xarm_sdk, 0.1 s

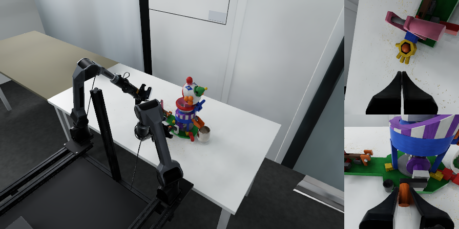R 314 -52 51, 88 -9 -47, -10 -99 1, 15. L 420 201 77, 62 -11 -78, -77 -28 -57, 0. Camera -458 -636 948, 63 45 -63, 59 -81 1
right.set_servo_cartesian([313.9, -52.1, 50.6, 179.3, -61.9, -5.4])
right.set_gripper_position(129)
left.set_servo_cartesian([419.9, 200.6, 77.3, -143.8, -14.8, -80.7])
left.set_gripper_position(0)

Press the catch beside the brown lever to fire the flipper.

right.set_servo_cartesian([313.5, -52.8, 47.1, 179.8, -60.1, -5.8])
right.set_gripper_position(0)
left.set_servo_cartesian([400.8, 170.4, 72.0, -140.6, -17.5, -89.7])
